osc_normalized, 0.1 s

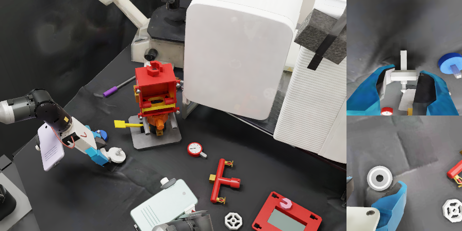R 190 -237 55, 28 36 -89, 92 -38 13, 77. L 292 85 42, 29 -19 -94, 57 82 1, 39. Camera -191 -482 1119, 53 34 -78, 54 -84 0

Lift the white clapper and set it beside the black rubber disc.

[0.000, 0.000, 0.000, 0.000, 0.000, 0.000, -0.16, 0.000, 0.003, -0.003, 0.002, 0.002, -0.004, 1.00]
